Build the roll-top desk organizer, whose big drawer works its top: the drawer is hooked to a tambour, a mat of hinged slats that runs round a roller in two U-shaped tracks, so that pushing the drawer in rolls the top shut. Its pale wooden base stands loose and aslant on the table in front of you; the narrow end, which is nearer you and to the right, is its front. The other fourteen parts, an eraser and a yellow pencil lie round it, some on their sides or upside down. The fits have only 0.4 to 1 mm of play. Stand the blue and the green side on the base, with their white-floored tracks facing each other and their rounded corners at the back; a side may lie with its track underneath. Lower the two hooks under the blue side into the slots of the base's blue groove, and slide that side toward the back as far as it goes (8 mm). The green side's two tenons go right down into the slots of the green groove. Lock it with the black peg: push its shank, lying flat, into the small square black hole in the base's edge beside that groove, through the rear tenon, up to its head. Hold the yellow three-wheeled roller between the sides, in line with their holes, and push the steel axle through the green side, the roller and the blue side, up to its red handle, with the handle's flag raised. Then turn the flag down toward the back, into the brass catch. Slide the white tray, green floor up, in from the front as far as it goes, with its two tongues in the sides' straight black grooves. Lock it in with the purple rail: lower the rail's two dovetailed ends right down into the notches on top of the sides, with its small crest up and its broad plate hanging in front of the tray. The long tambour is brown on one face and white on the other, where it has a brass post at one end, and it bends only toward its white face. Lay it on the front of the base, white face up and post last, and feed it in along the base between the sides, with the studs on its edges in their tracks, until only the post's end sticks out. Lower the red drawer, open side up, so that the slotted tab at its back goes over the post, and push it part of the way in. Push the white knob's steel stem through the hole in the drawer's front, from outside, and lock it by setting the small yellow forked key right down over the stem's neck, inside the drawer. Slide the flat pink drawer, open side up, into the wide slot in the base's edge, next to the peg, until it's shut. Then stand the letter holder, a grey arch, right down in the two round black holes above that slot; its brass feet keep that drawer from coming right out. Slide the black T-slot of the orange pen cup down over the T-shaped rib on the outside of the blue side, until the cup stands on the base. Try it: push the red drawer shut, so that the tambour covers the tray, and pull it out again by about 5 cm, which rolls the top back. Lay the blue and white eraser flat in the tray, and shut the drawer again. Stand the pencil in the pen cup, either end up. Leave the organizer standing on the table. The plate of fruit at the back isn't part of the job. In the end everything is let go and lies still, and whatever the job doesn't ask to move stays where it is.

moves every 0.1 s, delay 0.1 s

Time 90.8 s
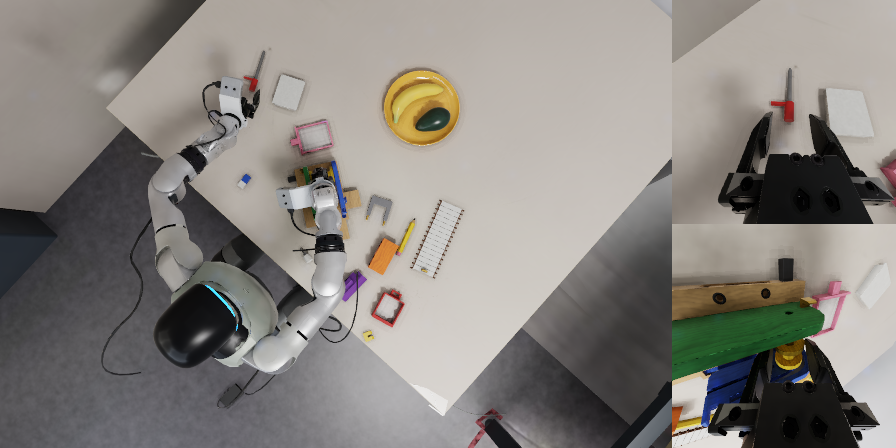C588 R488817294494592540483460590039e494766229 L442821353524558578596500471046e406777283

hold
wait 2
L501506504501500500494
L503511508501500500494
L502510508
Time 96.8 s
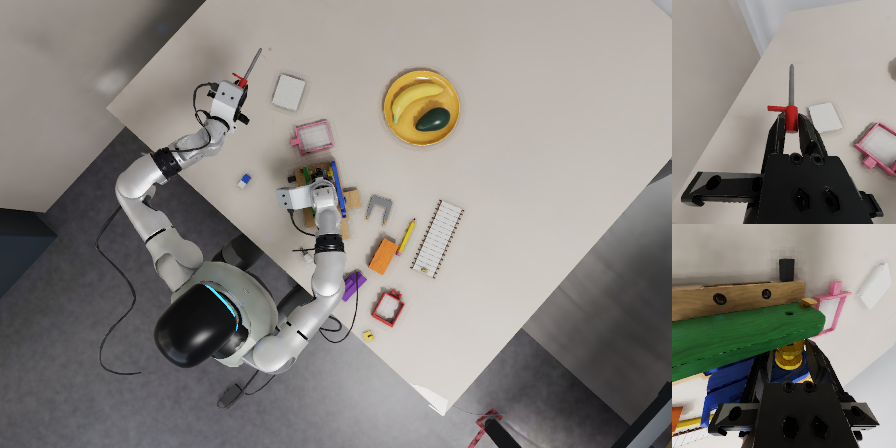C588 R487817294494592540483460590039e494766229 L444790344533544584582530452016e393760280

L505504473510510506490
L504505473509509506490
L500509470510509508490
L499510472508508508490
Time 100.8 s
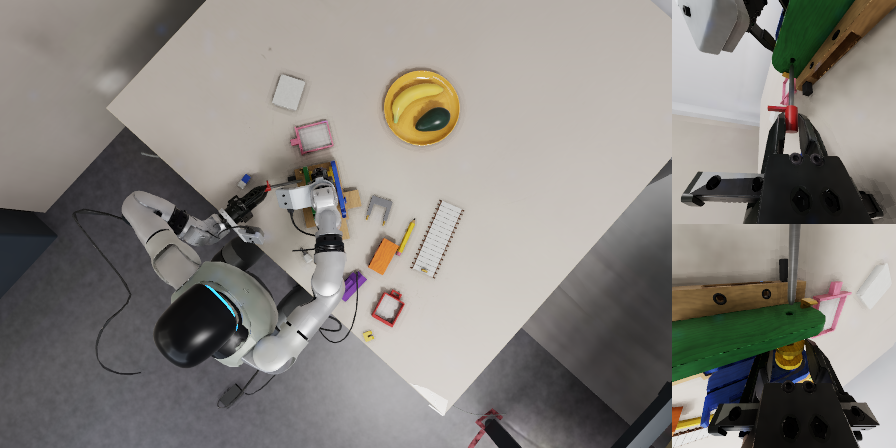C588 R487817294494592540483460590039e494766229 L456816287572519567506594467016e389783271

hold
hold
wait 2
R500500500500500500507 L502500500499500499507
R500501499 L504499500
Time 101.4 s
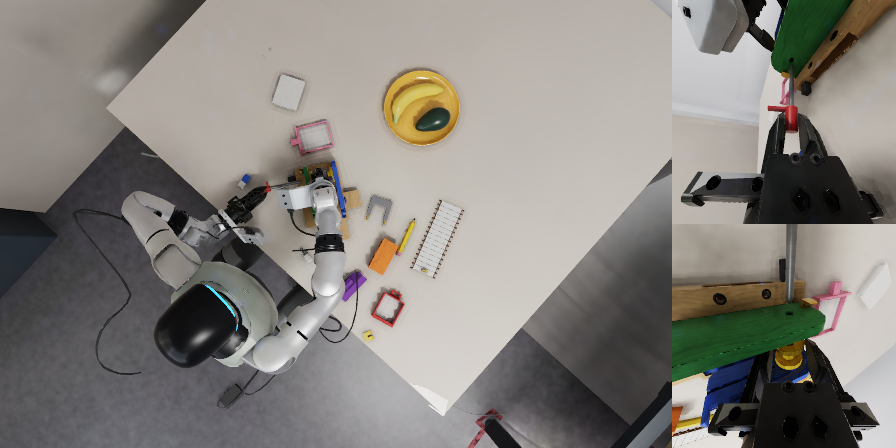C588 R487817294494592540483460590039e494766229 L456816287572519567506594467016e389783271

L505499501498500499500
L506499501
L504500502
L502500502
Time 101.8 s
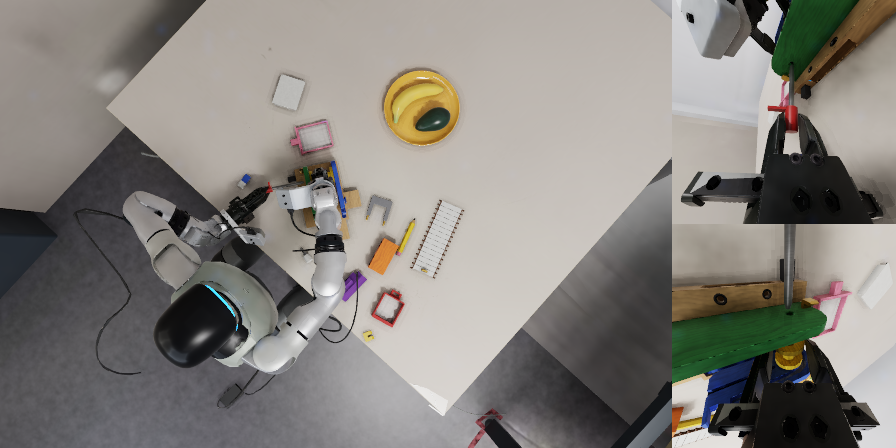C588 R488817294494592539483460590040e494766229 L457816286573519566507594465016e390783271

L501500502
L500500502
L501500502
L501500502
hold
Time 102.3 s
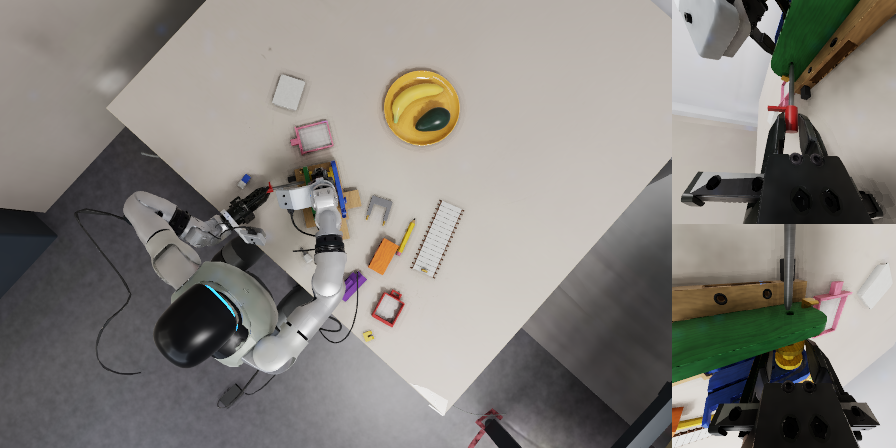C588 R488817294494592540483460590040e494766229 L458816287572520566507594465016e390783271

hold
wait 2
L501500501
L502500501499499500500
L504500502
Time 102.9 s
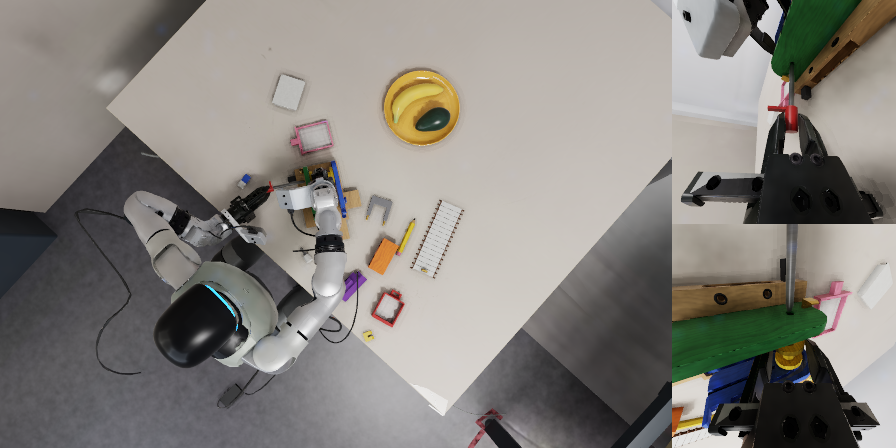C588 R488817294494592540483460590040e494766229 L458816287572520566507593465016e390784271

L504501502
L506500502
L507500502
L506500503
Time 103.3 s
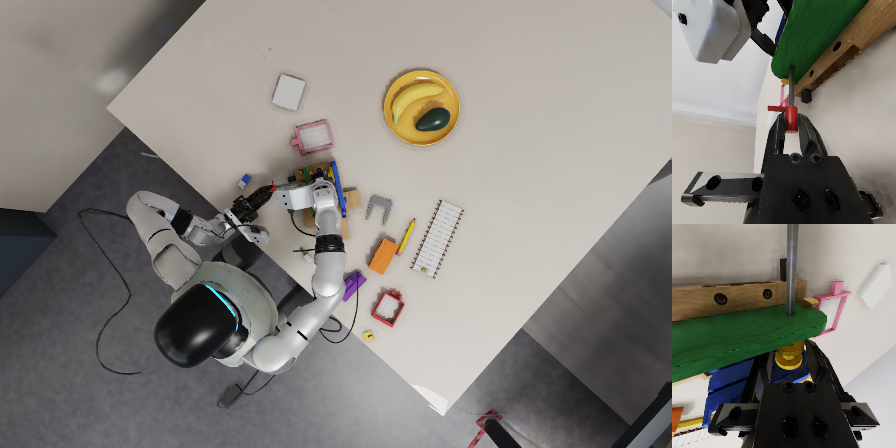C588 R488817294494592540483460590040e494766229 L460816288572520566507593464016e392785271

L506500503
L507500502
L507500502
L507500502
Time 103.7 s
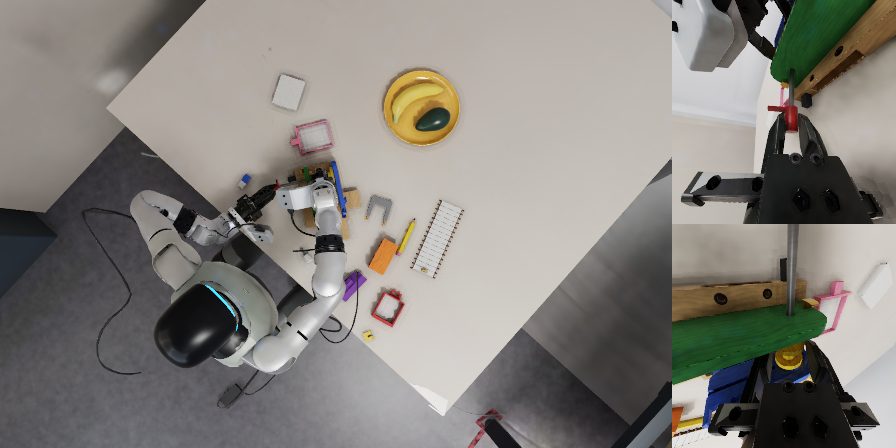C588 R488817294494592540483460590040e494766229 L462816288572521566507593464016e393786272

L507500503
L507500502
L507500503
L508500503
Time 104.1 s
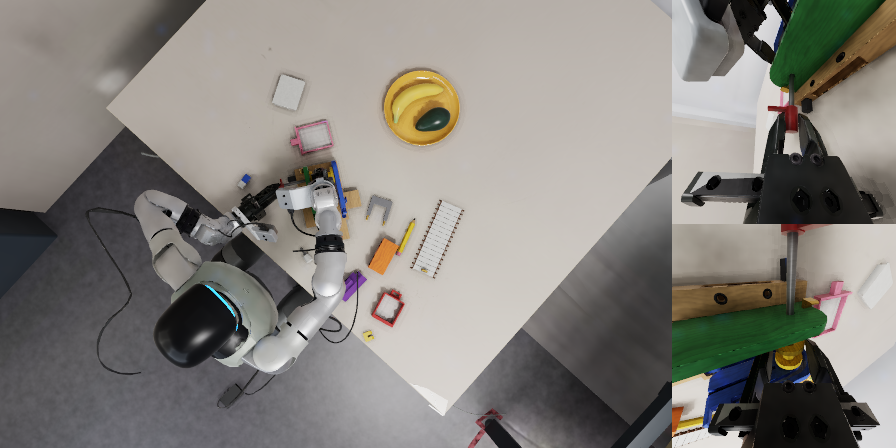C588 R488817294494592540483460590040e494766229 L465816289572521566507593464016e395787272

L507500503
L507500502
L507500503
L507500503
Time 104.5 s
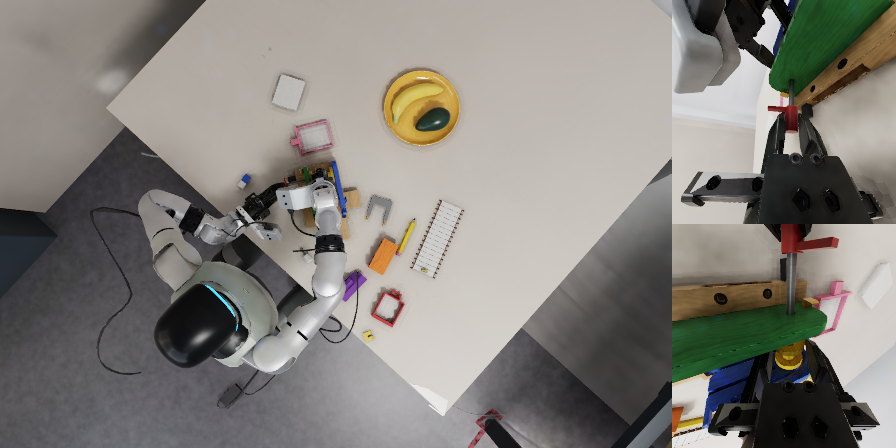C588 R488817294494592540483460590040e494766229 L467816289572520566507593464016e397788272

L507500503
L507500503
L507500503
R500499500500500500514 L507500503
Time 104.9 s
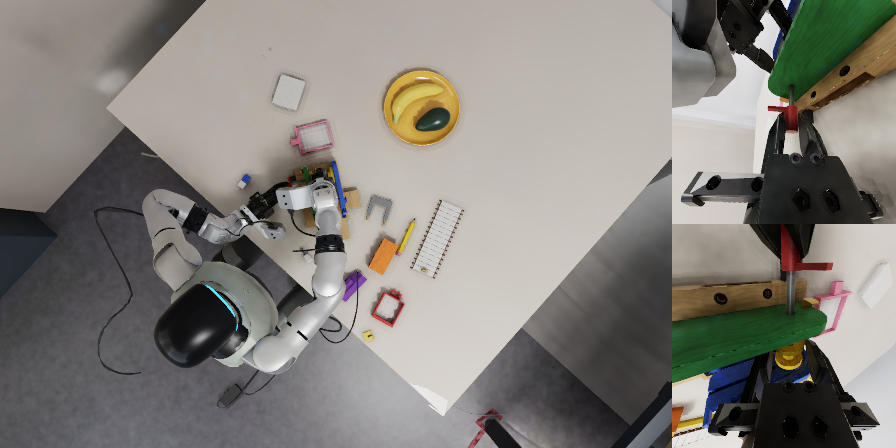C588 R488817294494592539483460590040e494766229 L470816290572520566507593464016e399789273

R500500500500500500508 L508500503
R500500500 L507500502
L507500502
L508500503
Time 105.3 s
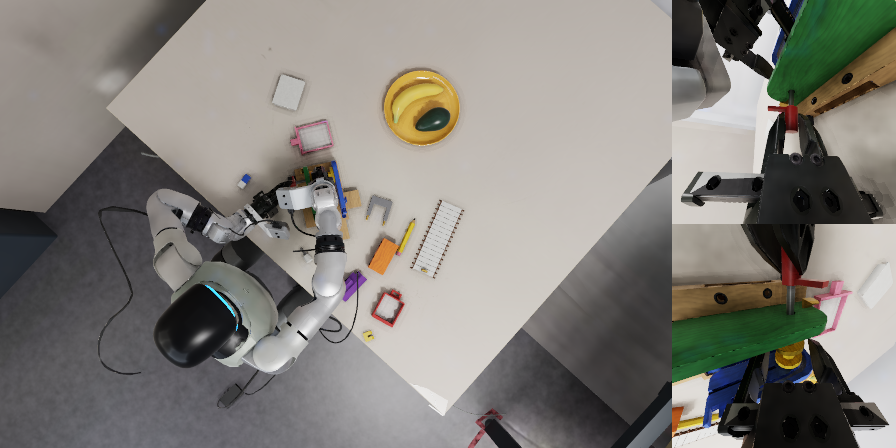C588 R488817294494592540483460590048e495766229 L472816290572520566507593464016e401790273

L508500503
L508499502
L508499502
L507499502
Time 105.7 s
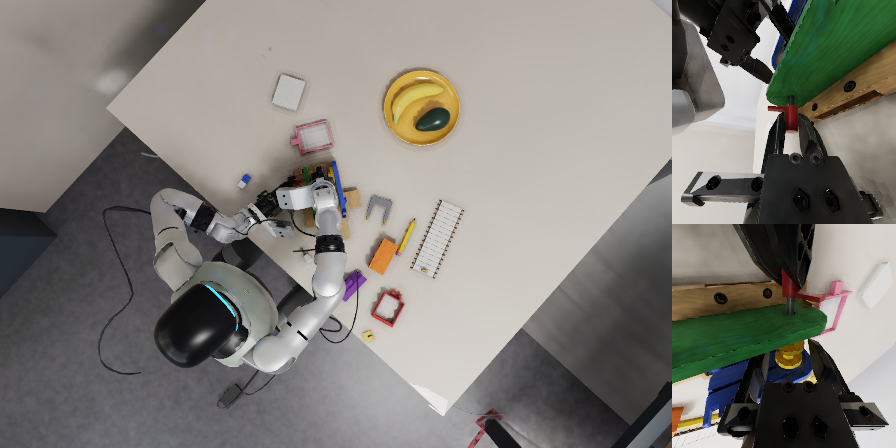C588 R488817294494592540483460590048e495766229 L475816291572521566506593464016e403791273

L507500502
L508500503
L509499502
L509499502
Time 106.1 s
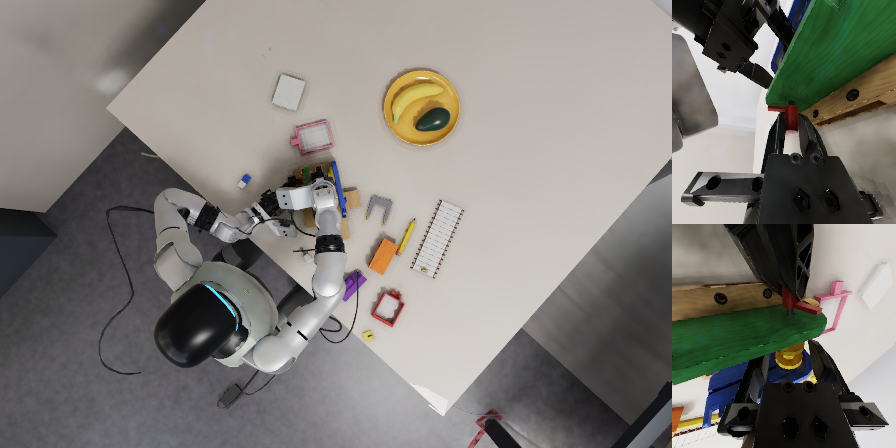C588 R488817294494592540483460590048e495766229 L477816291572520566506593464016e405792273

L506499501
L505499501
L503499500
L502499500
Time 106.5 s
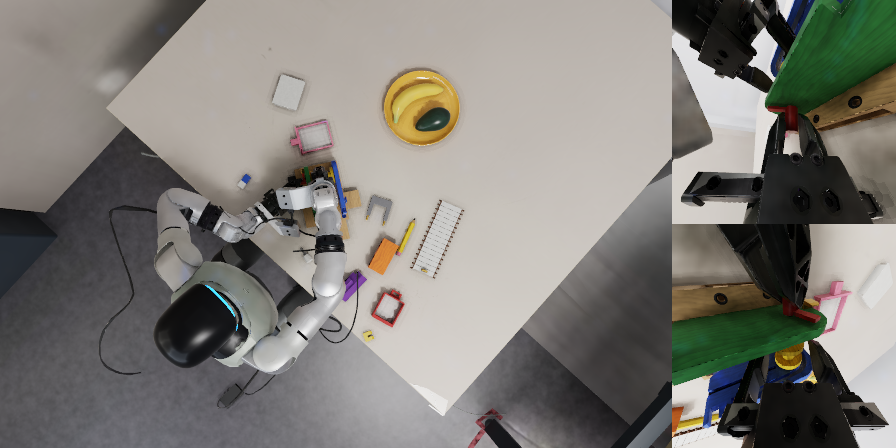C588 R488817294494592540483460590048e494766229 L479816292572521567506593465016e406792273

L502499500
L502499500
L502499500
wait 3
R500500500500500500517 L501499500500500499490
R500500500500500500517
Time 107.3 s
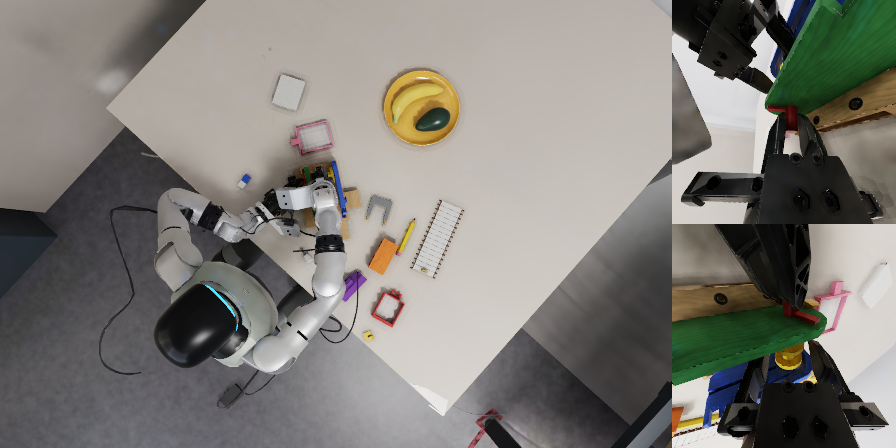C588 R488817294494592540483460590051e494766229 L479816292572521567506593464016e407792274

R500500500500500500510
hold
hold
hold
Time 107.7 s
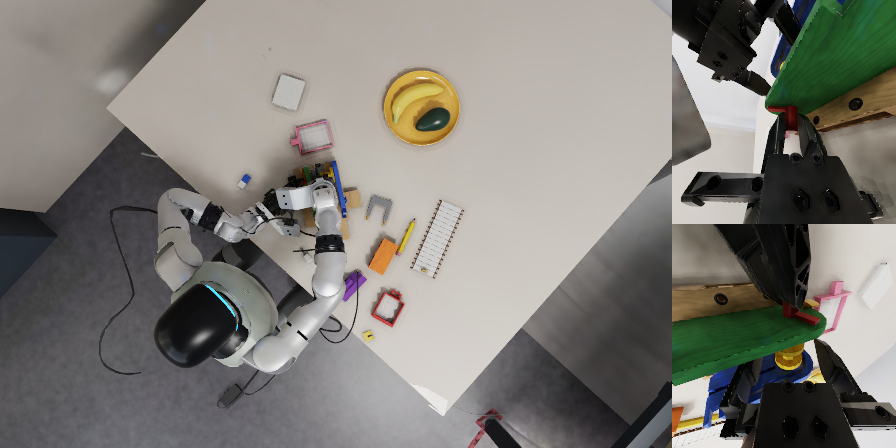C588 R488817294494592540483460590064e495766229 L479816292572521567506593464016e407792273

hold
R500491499
R501482498
R500472497 L500500500497500499490
R498468497 L499500500493500499490
R499464495 L499500500487500498490
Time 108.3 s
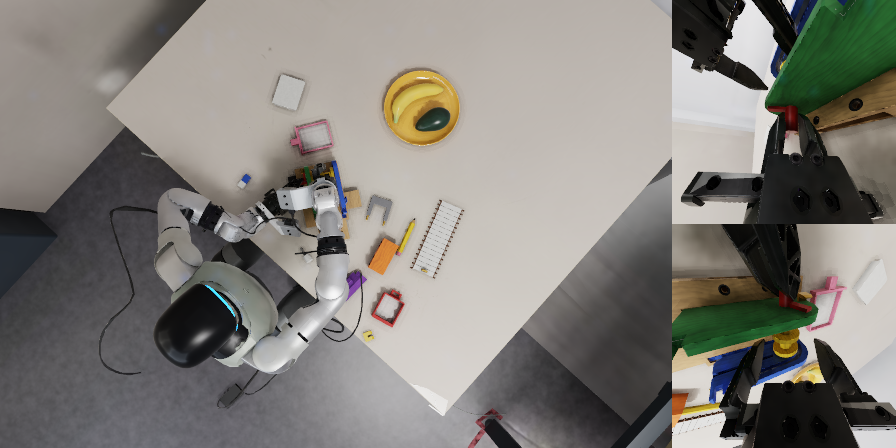C588 R489810293496592539483461590064e497762227 L479816292572522566507592462016e406792274

R501462495500500503500 L499500500483500497490
R505460492500500504500 L499500500482500496490
R508460490499500504500 L499500499483500496490
R509462488499500504500 L499500499485500497490
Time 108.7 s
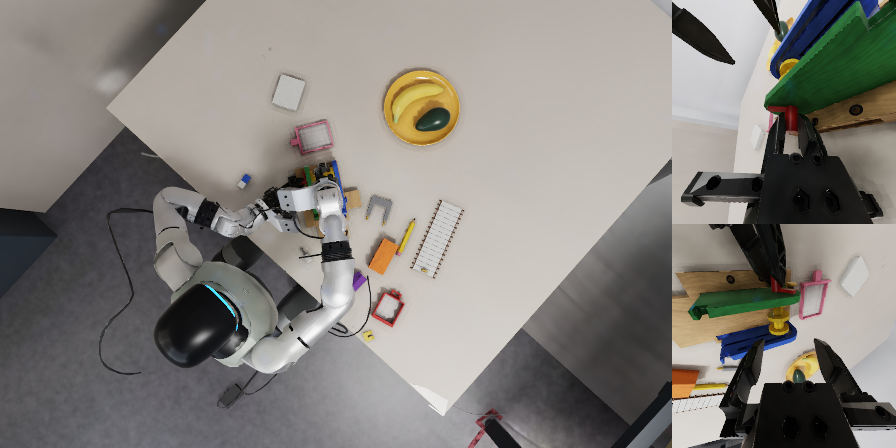C588 R492799291495592539484461591064e500757225 L479816292573531561510584446016e404791274

R514472483500499504500 L499500499485500497490
R521480477501499503500 L499500500485501497490
R523485476 L499500500485501497490
R518497477 L499500500485500497490
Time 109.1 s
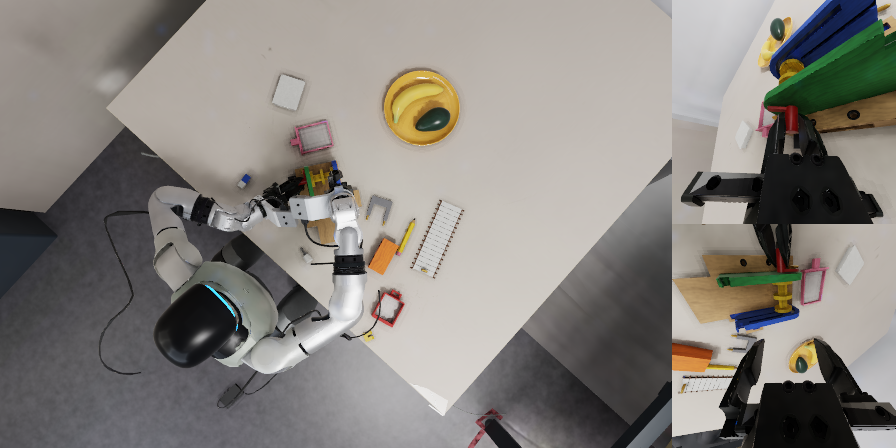C588 R499790285494592539486461591064e505752219 L479816292574538555513572432016e402789274

R514505480 L499500500486500497490
R512509482501499500500 L499500500487500498490
R509506487e508509485 L499500500490500498490
R507508491e505510489 L499500500490500498490
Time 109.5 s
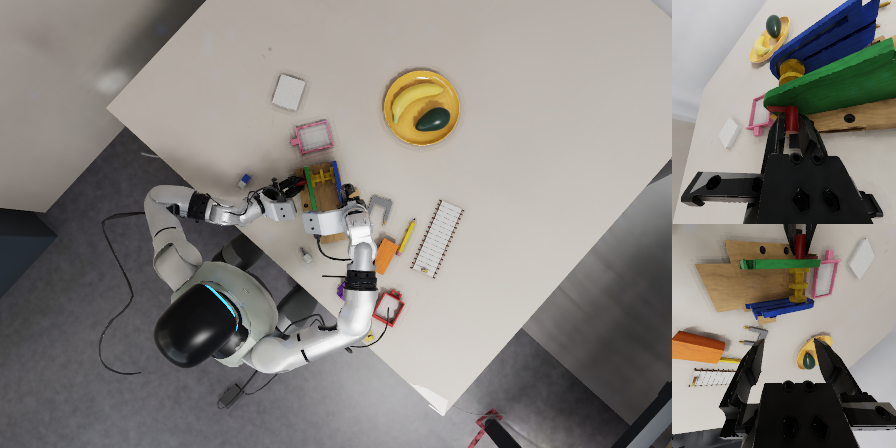C588 R505792277493592538486461591064e509753212 L479817292576544548515559421016e400787275

R504507495502499499500 L499500500489500498490
R504505496 L499499500489500498490
R503504497502499499500 L499499500491500498490
R502503498 L499500500493500498490
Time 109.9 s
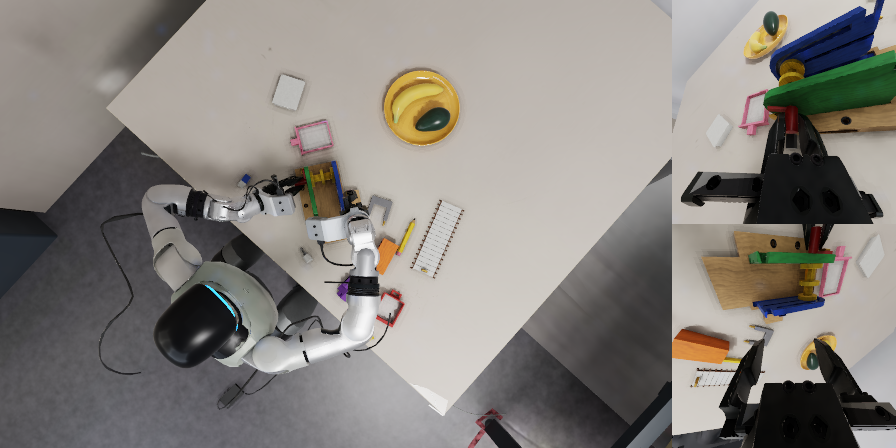C588 R506795275493592539485461591064e510756209 L479817292577547543517551415016e399787275

R502505498 L499499500489500498490
R502506498501500499500 L499499501484500497490
R502505498 L499499501486500497490
R501502499 L500499501484500496490
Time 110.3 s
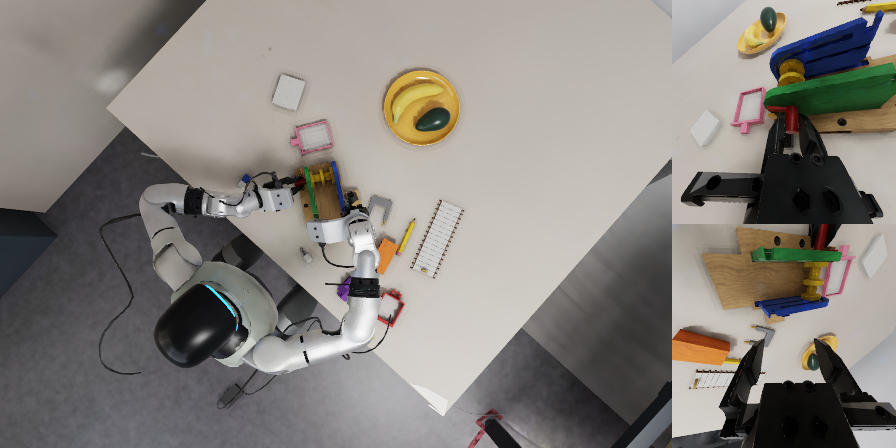C588 R507797274494592539483460590064e510757208 L479817292578551537518538409016e398786275

L500499501482500496490
L499499501480500496490
L499499501479500495490e496501497
L499499501482500496490e497502497
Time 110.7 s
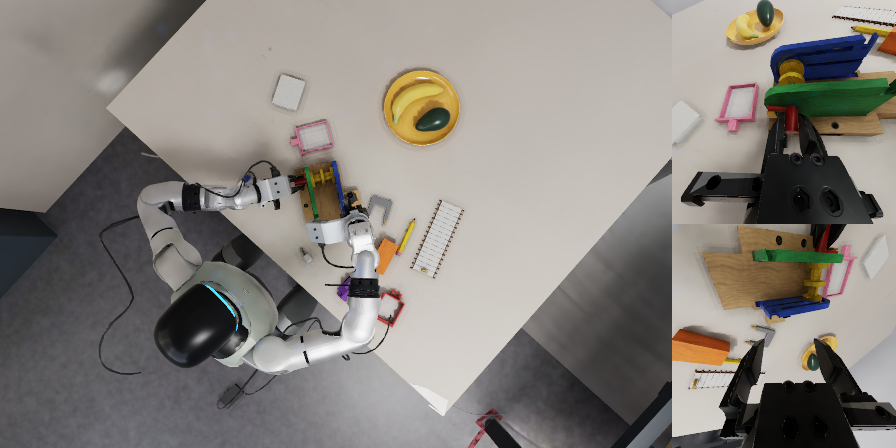C588 R507798274494592539483460590064e511757208 L479818292581554524519515403016e397785275

L499499502485500497490
L499499502490500498490
L498499501493499499490
L498499501496499499490
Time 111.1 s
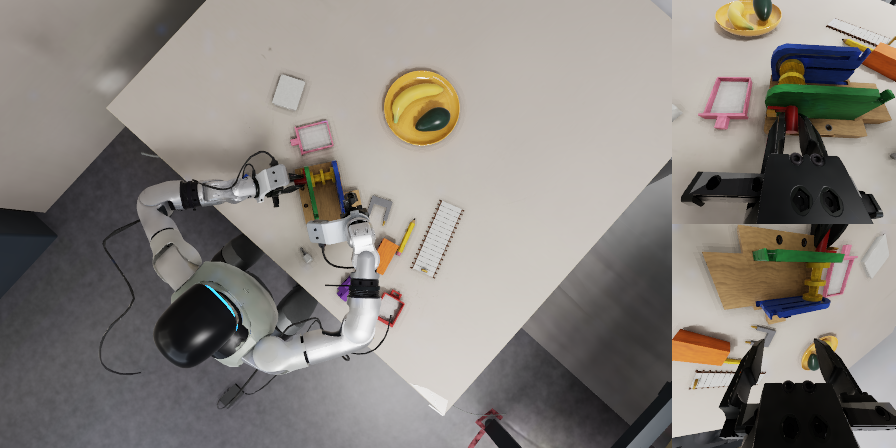C588 R507798274494592540483460590064e511757208 L479818292582554517519502402016e396786274

L498499501
L499499502
hold
hold
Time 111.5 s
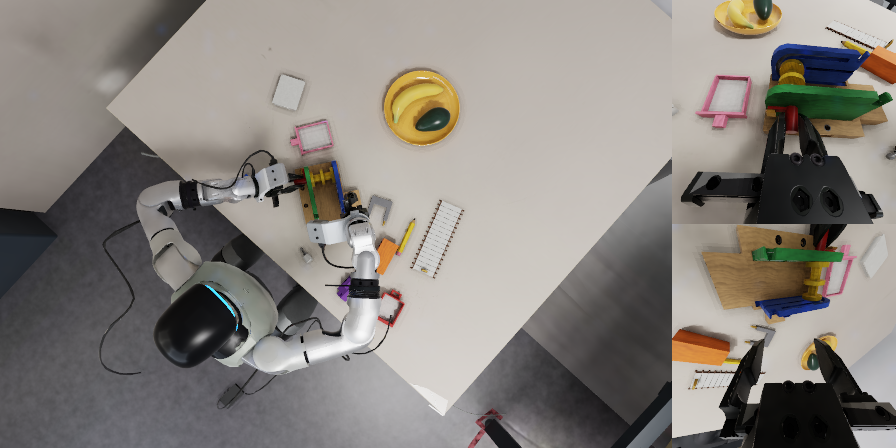C588 R507798274494592540483460590064e511757208 L479818292582554516520500402016e396786274

hold
hold
hold
L499500501500500500514
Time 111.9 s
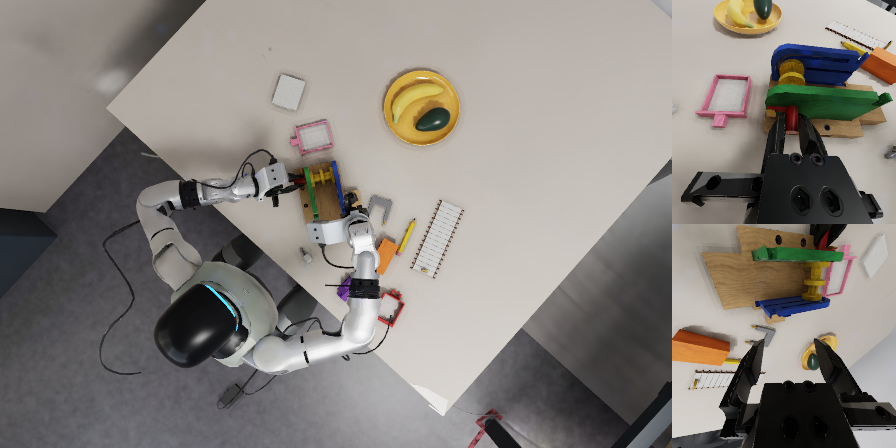C588 R507798274494592540483460590064e511757208 L479818292582554516520499402016e396785274

L499500501500500500509
L499501500500500501506
L498504499
L499504499
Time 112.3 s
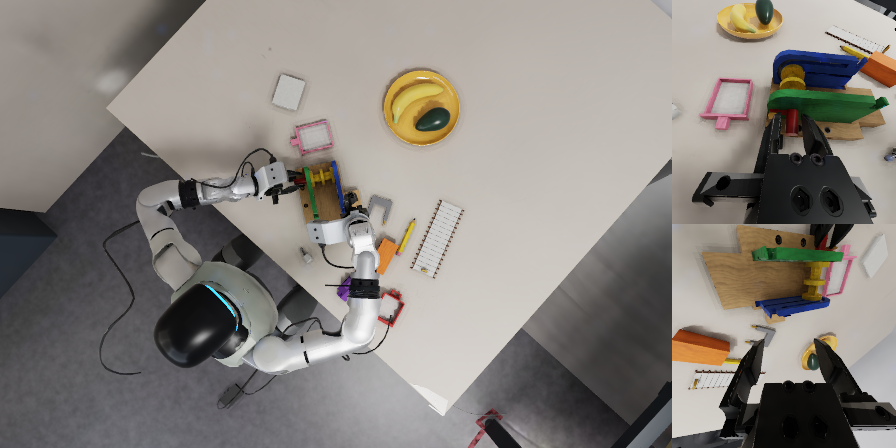C588 R507798274494592540483460590064e511757208 L479817293583553516520499402025e396785274

L499502498
L494493497
L489485495
L482479499500498499500
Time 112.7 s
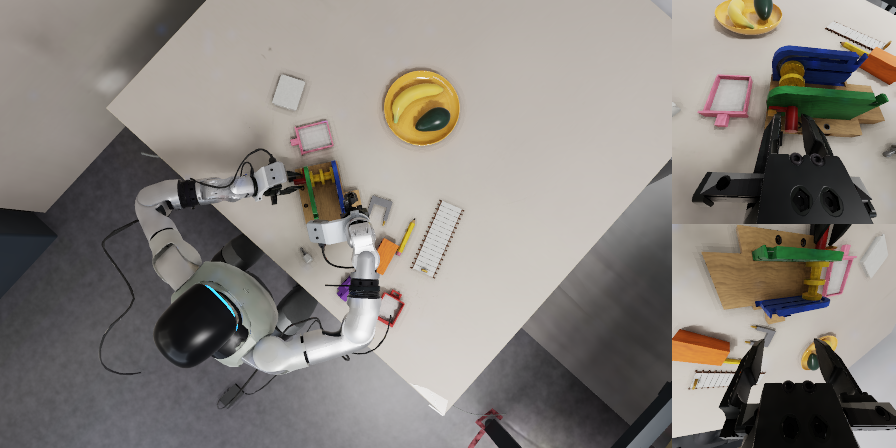C588 R507798274494592540483460590064e511757208 L476816292582555516519499402025e394783274

L478478503500496498500
L473480512500492497500
L472480519501488497500
L474482522502487497500
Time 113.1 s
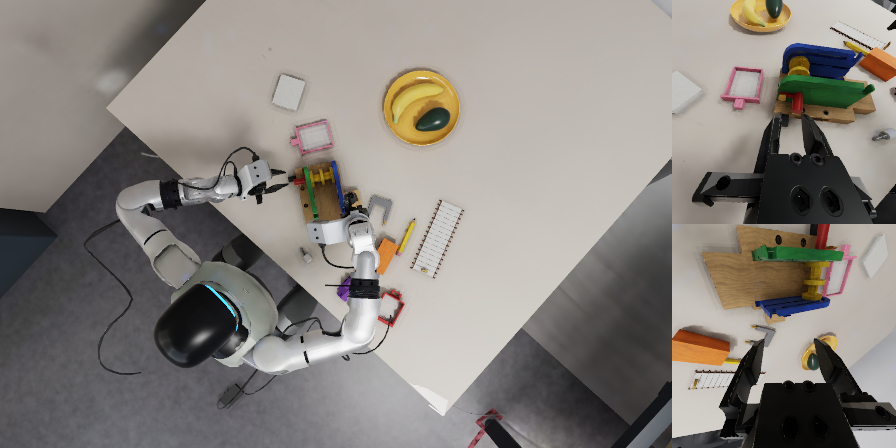C588 R507798274494592540483460590064e511757208 L466812295579557522528498404025e386775272

L478484528502485496514
L479487534502483496514
L483491532502484497508
L484496535502483499516
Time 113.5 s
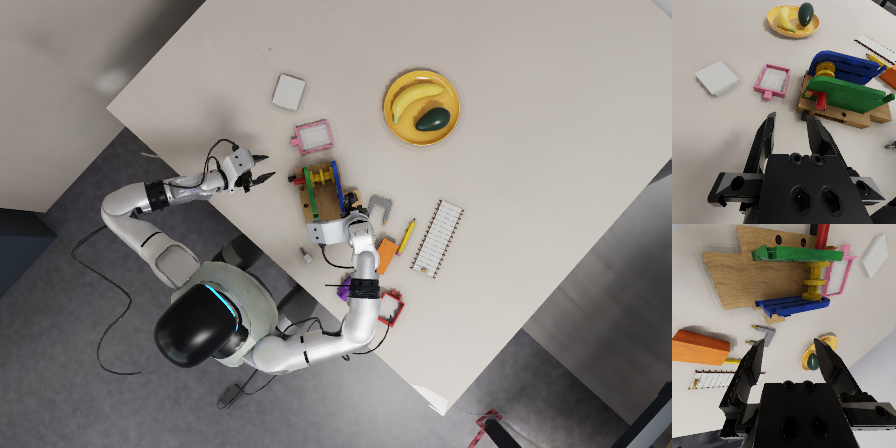C588 R507798274494592540483460590064e511757208 L457809304575555537545498411038e382771269

L485499539502482499515
L487502533501484500508
L489506534499483501516
L491508537499481502515
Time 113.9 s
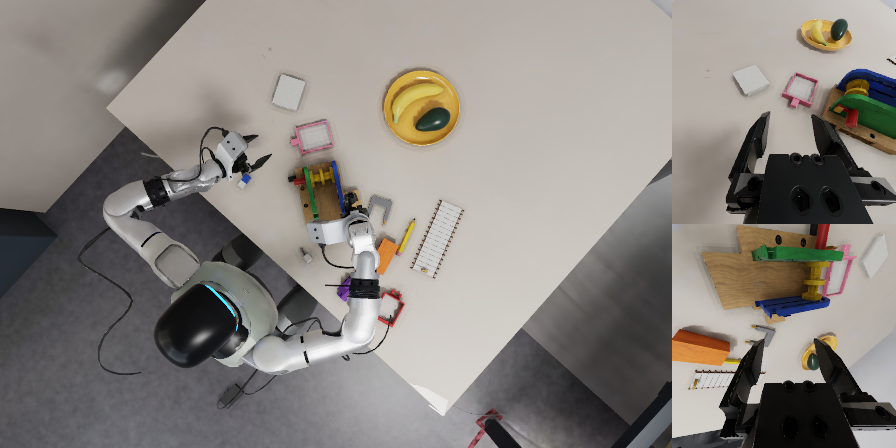C588 R507798274494592540483460590064e511757208 L454808315569552550559499419056e383773270

L492509530499485502509
L493513530498484503516
L496511535499481502515
L497509527499485502508
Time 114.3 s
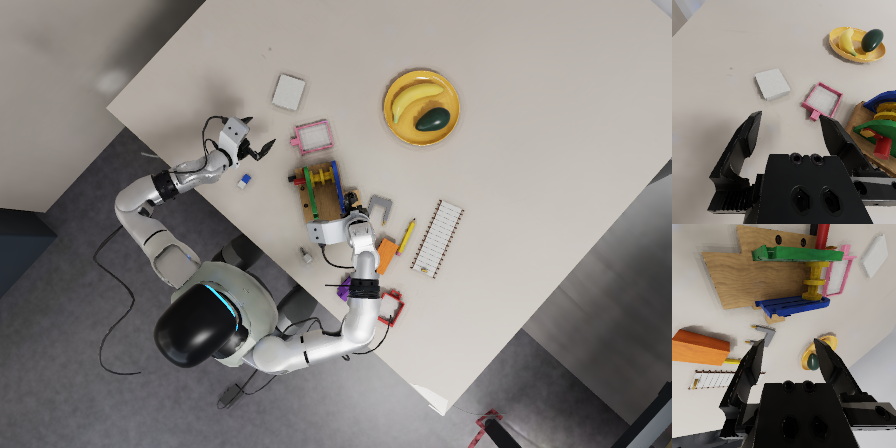C588 R507798274494592540483460590064e511757208 L454809326559552562573498432078e388777273

L498514527499484503500
L504513531500481503500
L505510525500485502500
L503514521500487504500
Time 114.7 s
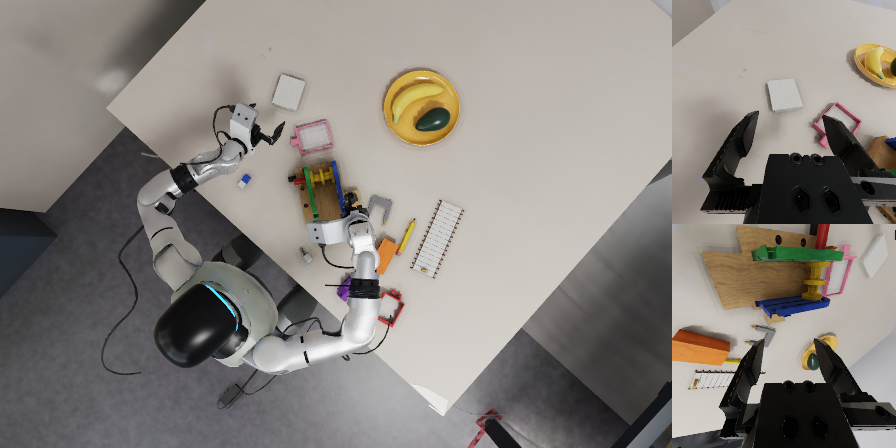C588 R507798274494592540483460590064e511757208 L458812336545553572586496449082e400784277

L505513520501488504500
L512511519501488502500
L506509516501490503500
L504508513502493503500
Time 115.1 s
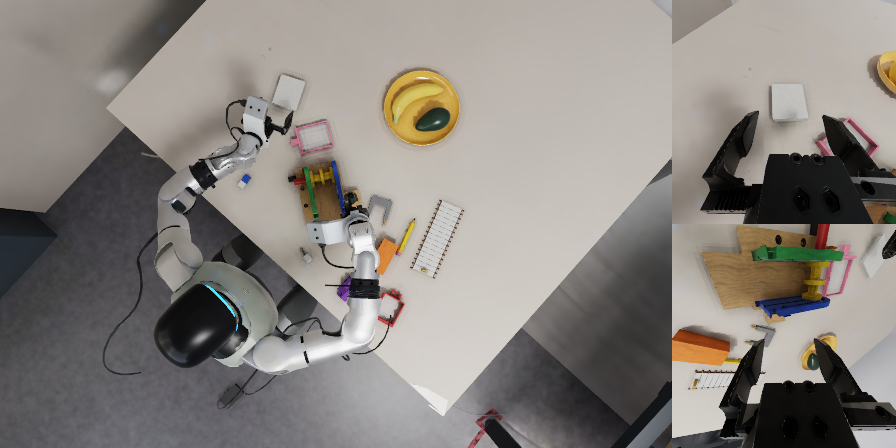C588 R507798274494592540483460590064e511757208 L461816341535554577592497460082e409787278

L504506511502494502500
L505505508502496502500
L506503507502496501500
L505502507502497501500
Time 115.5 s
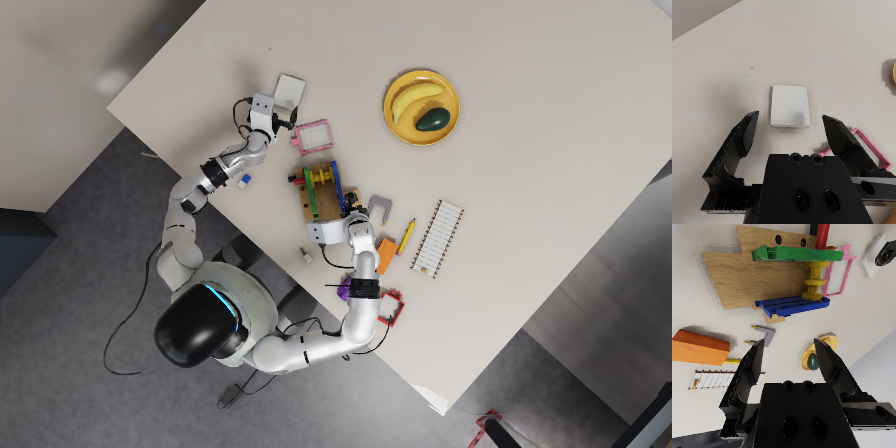C588 R507798274494592540483460590064e511757208 L463818344530554578594498465082e414788279

L504500505
L503500505
L506501505
L506501504
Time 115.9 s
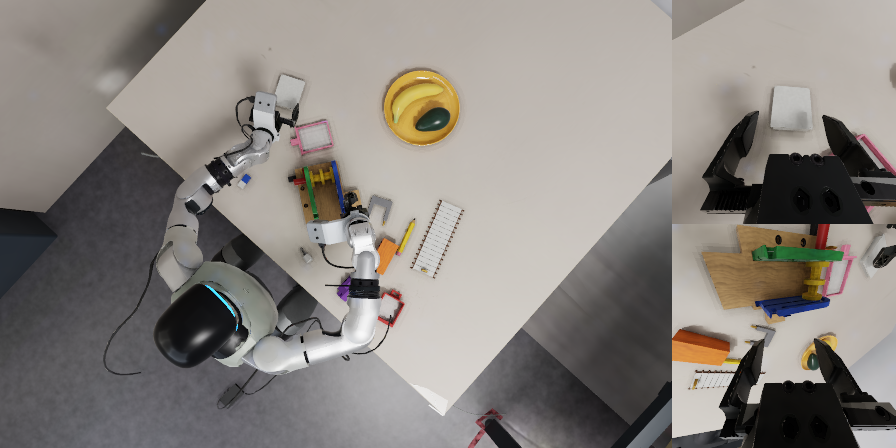C588 R507798274494592540483460590064e511757208 L463819345527555579595499469082e417788279

L504499503
L503497502
L504496501
L504496500
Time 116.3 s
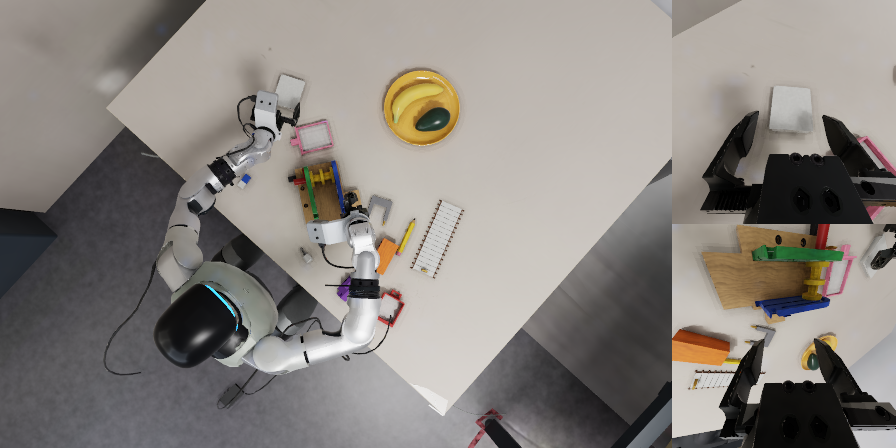C588 R507798274494592540483460590064e511757208 L463821346526555579595499469082e418788279

L504496500
L503496500
L503497500
L502498500
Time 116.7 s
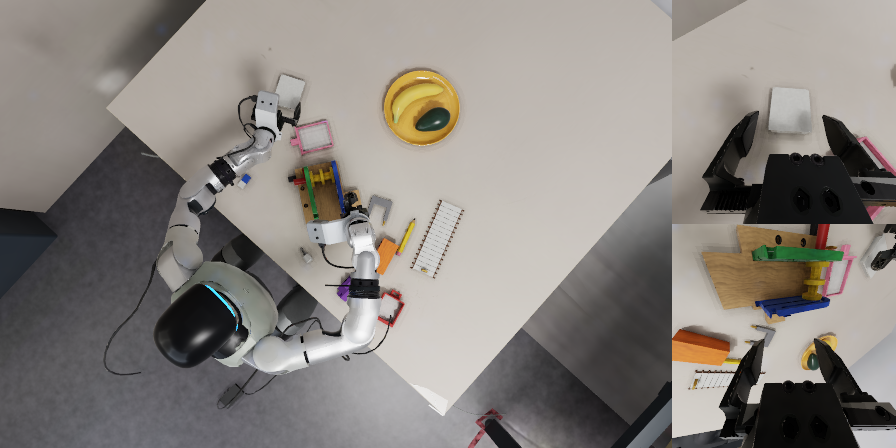C588 R507798274494592540483460590064e511757208 L464820346527554580595500468082e419788279

hold
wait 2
L502507504
L503513508
L501513508
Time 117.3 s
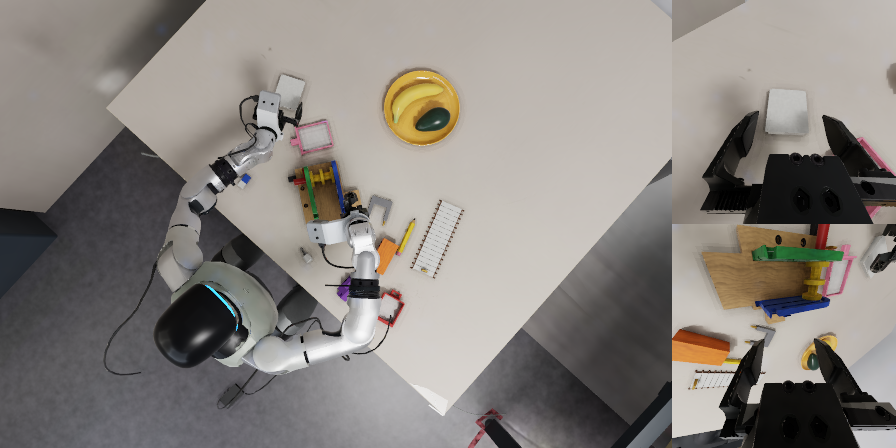C588 R507798274494592540483460590064e511757208 L466820347528553580595499467082e420788279

L497513508
L498512507
L499512507
L498511506
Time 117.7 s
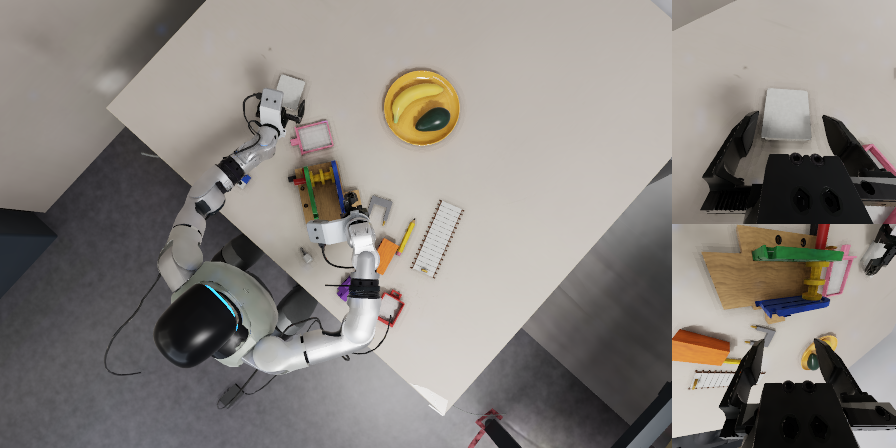C588 R507798274494592540483460590064e511757208 L466824349528553580595499468082e425787278

L498508505
L498508504
L498508504
L499508503
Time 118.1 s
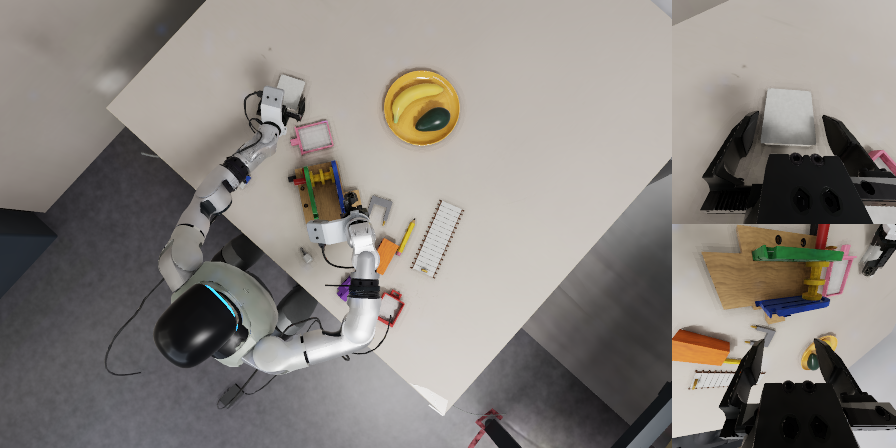C588 R507798274494592540483460590064e511757208 L467826351528553580595499468082e429786278

L498507503
L497506503
L497505501500500502460
L496504500500500502460
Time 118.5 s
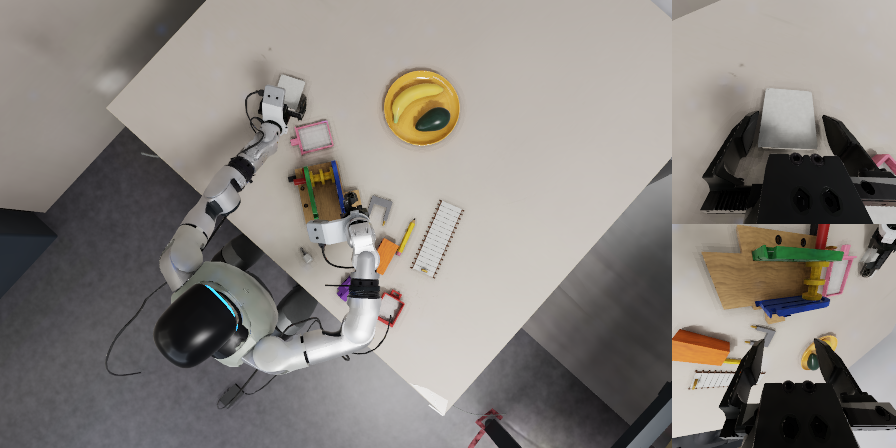C588 R507798274494592540483460590064e511757208 L467828352527553580595499468069e434784278

L498501500501500502460
L498501500500500502460
L499502500500500502460
L499501500500500501460
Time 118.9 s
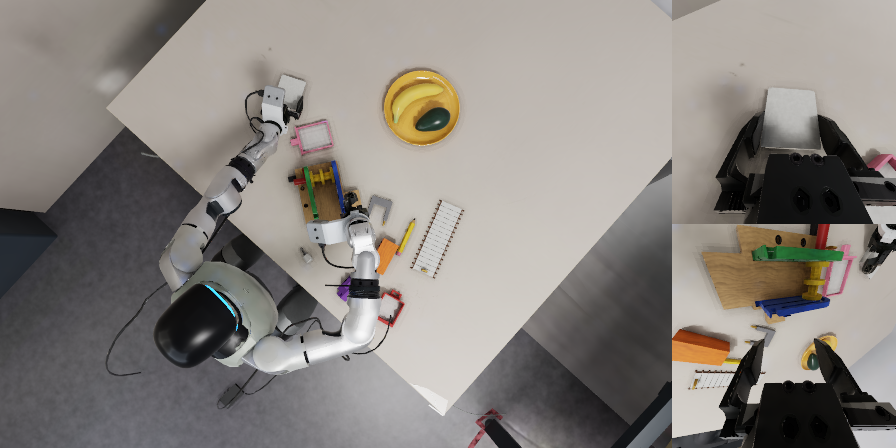C588 R507798274494592540483460590064e511757208 L467828352527553580595499468067e434784278

L498501500
hold
hold
hold
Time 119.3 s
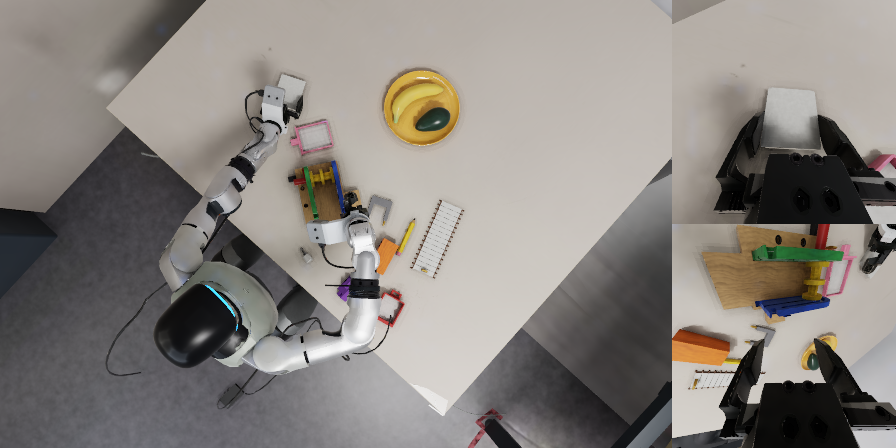C588 R507798274494592540483460590064e511757208 L467828352527553581595500468067e434784278

hold
L500491501
L499480503
L502472507504502501490
L506469510508504502490
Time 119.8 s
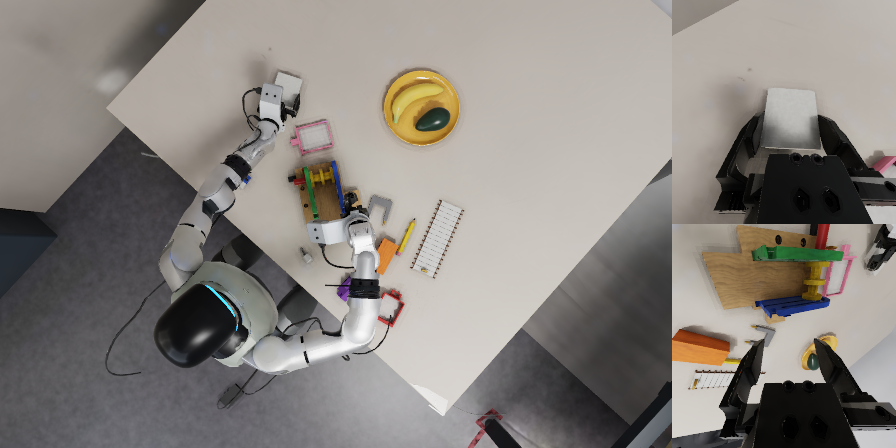C588 R507798274494592540483460590064e511757208 L465823353526552581595503468067e430784279

L503470513512506506490
L500466516517507508490
L502462517520508509490
L503459517521508509490
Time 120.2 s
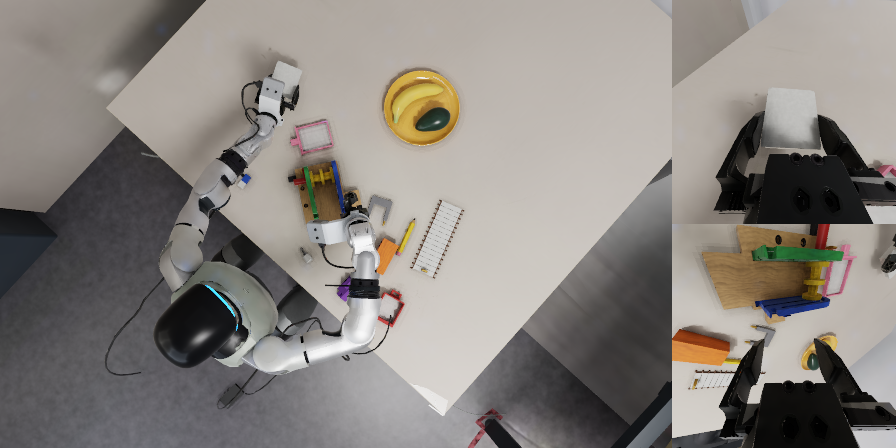C588 R507798274494592540483460590064e511757208 L465814358528542586591516463067e428782281

L502458515521507510490
L500459514521506510490
L503459509521507509490
L505458505522508509490
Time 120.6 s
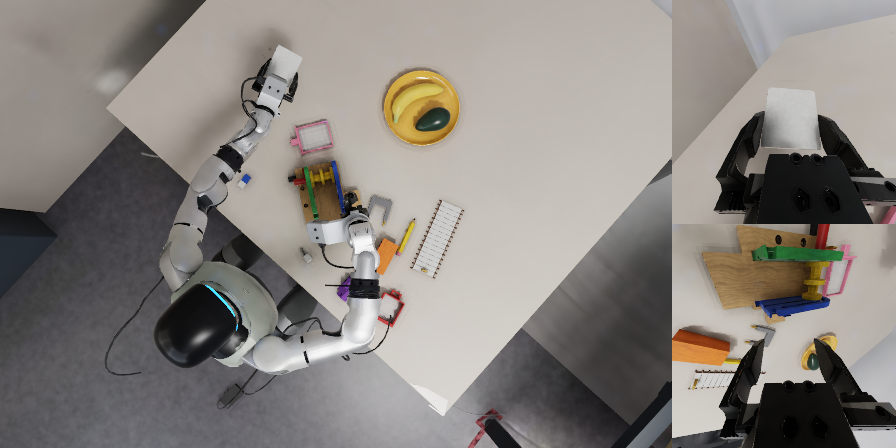C588 R507798274494592540483460590064e511757208 L466801363532525592585536461067e427780283

L504459502522507509490
L506461498521507509490
L507463495521507508490
L506463492521507508490
